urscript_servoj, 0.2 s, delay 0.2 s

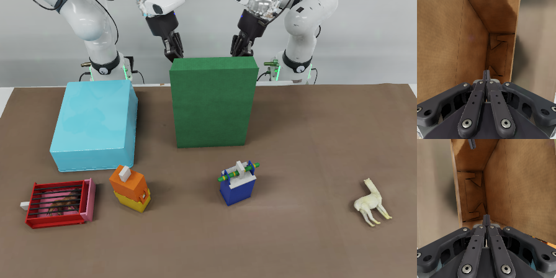R joints -85 43 135 -137 -37 126 -17, 363 -67 292, 25 34 -91, 97 -8 24, 1. L joints 38 -79 -51 -139 -77 90 92, 352 78 276, 30 -36 -88, -95 -13 -27, 0. Camera 1052 -30 889, -59 4 -81, 4 100 2
servoj([-1.4832, 0.7536, 2.3530, -2.3933, -0.6495, 2.1962, -0.2996]) # right
rq_move(253) # right
servoj([0.6635, -1.3797, -0.8975, -2.4336, -1.3464, 1.5714, 1.6053]) # left
rq_move(255) # left

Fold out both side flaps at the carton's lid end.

servoj([-1.4874, 0.7382, 2.3417, -2.4500, -0.6937, 2.3084, -0.2548]) # right
rq_move(254) # right
